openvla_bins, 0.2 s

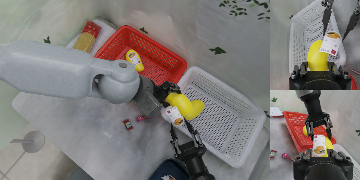R 142 106 568, -15 -70 70, 85 -45 -27, 43. L 145 32 625, 64 17 75, -59 74 33, 56. Camera 764, 1 -31 -95

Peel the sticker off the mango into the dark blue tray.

135 169 134 123 110 144 0 164 128 137 108 130 115 42
